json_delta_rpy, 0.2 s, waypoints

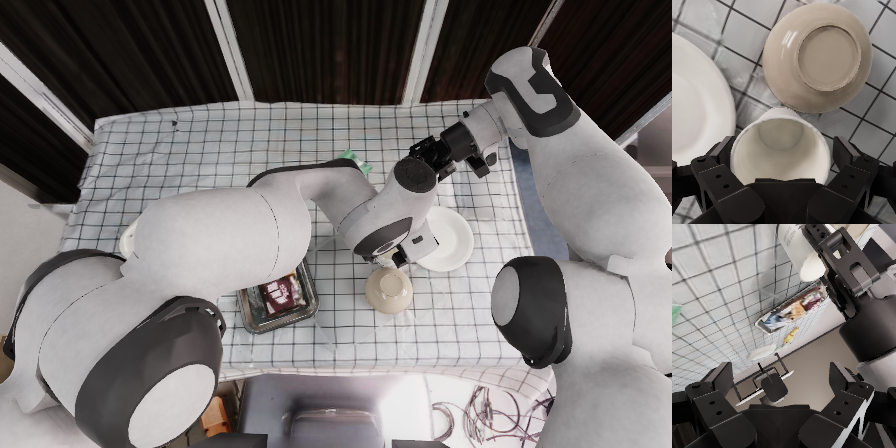R 642 -154 188, -38 81 -44, -85 -12 51, 85. L 511 -132 67, -3 0 -100, -50 87 2, 85. Camera 222 -24 885, 39 2 -92, 4 -100 -1

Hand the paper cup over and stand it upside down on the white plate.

{"right": {"rotation": {"roll": 0.0, "pitch": -0.1, "yaw": 0.1}}, "left": {"position": {"x": 1.8, "y": -1.8, "z": -7.4}, "rotation": {"roll": -0.4, "pitch": -1.4, "yaw": 0.1}, "grip": 0.99}}
